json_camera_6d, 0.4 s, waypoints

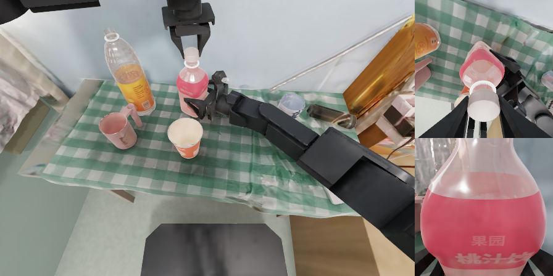R -40 -140 567, -86 -41 32, 51 -75 43, 75. L -40 -210 451, 0 50 87, 98 -16 9, 36. Base. Camera 521, 0 -50 -87
{"right": {"position": [-0.040, -0.140, 0.567], "rotation": [-0.063, -0.527, -0.848, 0.509, -0.747, 0.427], "gripper": 0.075}, "left": {"position": [-0.040, -0.210, 0.451], "rotation": [-0.188, -0.850, 0.492, 0.982, -0.163, 0.094], "gripper": 0.036}, "base": [0.000, 0.000, 0.000]}

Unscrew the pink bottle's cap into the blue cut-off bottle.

{"right": {"position": [-0.044, -0.137, 0.570], "rotation": [-0.065, -0.523, -0.850, 0.503, -0.753, 0.425], "gripper": 0.035}, "left": {"position": [-0.040, -0.214, 0.447], "rotation": [-0.188, -0.852, 0.489, 0.982, -0.164, 0.092], "gripper": 0.000}, "base": [0.000, 0.000, 0.000]}
